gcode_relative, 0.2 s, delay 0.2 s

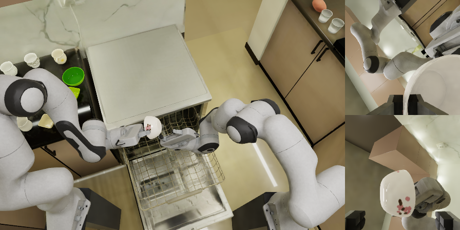R 317 47 59, -2 71 70, -2 70 -71, 78. L 284 128 168, 18 -97 17, 65 -2 -76, 5. Camera -155 1 1207, 45 2 -89, 3 -100 -1

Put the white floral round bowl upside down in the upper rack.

T1 G91 G1 X0.3 Y-0.1 Z0.9 A-0.3 B0.0 C0.1 S78.0
T2 G91 G1 X0.0 Y0.0 Z0.0 A0.0 B0.2 C0.3 S0.0
